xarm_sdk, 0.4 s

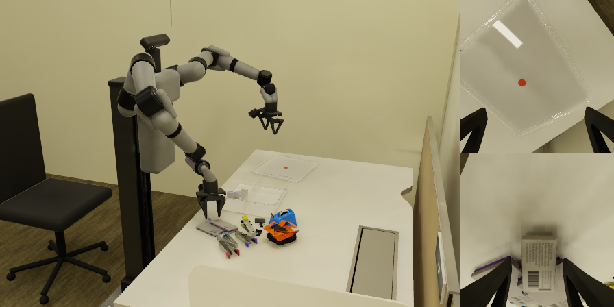R 316 -190 28, 13 -16 -98, 77 64 0, 47. L 362 413 196, 0 0 -100, -71 70 0, 89. Camera 943 -1638 850, -34 88 -34, 93 36 0
right.set_servo_cartesian([316.3, -189.8, 27.8, -179.9, 11.6, 130.0])
right.set_gripper_position(446)
left.set_servo_cartesian([361.8, 413.1, 196.0, -179.8, 0.2, -134.4])
left.set_gripper_position(843)

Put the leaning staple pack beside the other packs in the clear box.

right.set_servo_cartesian([318.0, -189.1, 28.5, -180.1, 11.7, 129.9])
right.set_gripper_position(208)
left.set_servo_cartesian([361.8, 413.2, 196.0, -179.8, 0.2, -134.4])
